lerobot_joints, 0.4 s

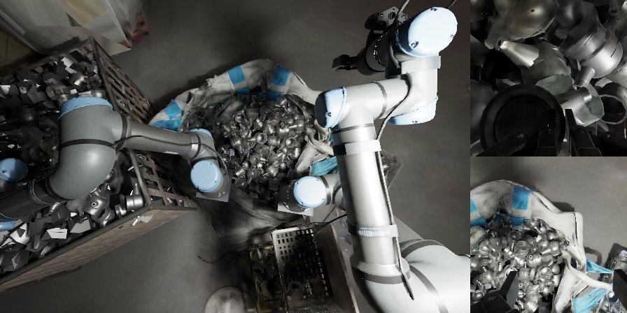R joints -72 -55 -112 -76 82 15, 380 -256 1129, 48 0 -88, 0 -100 0, 87. L joints 24 -121 -75 -79 69 75, -62 907 878, 37 7 -93, 60 -78 18, 10. Camera -109 -5 1696, 25 12 -96, 16 -98 -8
{"right_j1.pos": -72.4, "right_j2.pos": -54.8, "right_j3.pos": -111.8, "right_j4.pos": -76.1, "right_j5.pos": 81.9, "right_j6.pos": 15.0, "right_grip.pos": 99, "left_j1.pos": 23.6, "left_j2.pos": -121.0, "left_j3.pos": -75.2, "left_j4.pos": -78.8, "left_j5.pos": 68.8, "left_j6.pos": 74.7, "left_grip.pos": 12}

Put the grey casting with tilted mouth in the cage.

{"right_j1.pos": -72.4, "right_j2.pos": -54.8, "right_j3.pos": -111.8, "right_j4.pos": -76.1, "right_j5.pos": 81.9, "right_j6.pos": 15.0, "right_grip.pos": 99, "left_j1.pos": 23.6, "left_j2.pos": -121.2, "left_j3.pos": -75.8, "left_j4.pos": -78.2, "left_j5.pos": 68.8, "left_j6.pos": 74.7, "left_grip.pos": 0}
